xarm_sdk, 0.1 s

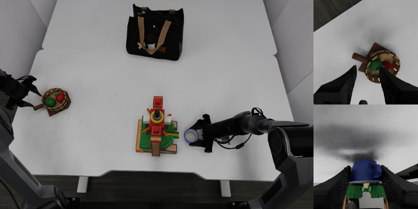R 266 -145 29, 2 65 -76, -100 2 0, 57. L 386 494 80, 11 -16 -98, 85 -49 18, 43. Camera -3 -9 848, 44 1 -90, 3 -100 0
right.set_servo_cartesian([266.0, -145.5, 29.0, -179.7, 40.7, -91.2])
right.set_gripper_position(478)
left.set_servo_cartesian([386.5, 494.0, 80.3, 169.9, 4.8, 59.3])
left.set_gripper_position(367)

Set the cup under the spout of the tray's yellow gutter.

right.set_servo_cartesian([263.1, -144.3, 25.8, -181.8, 41.3, -93.0])
right.set_gripper_position(426)
left.set_servo_cartesian([381.2, 496.7, 72.1, 169.8, 9.8, 71.8])
left.set_gripper_position(362)
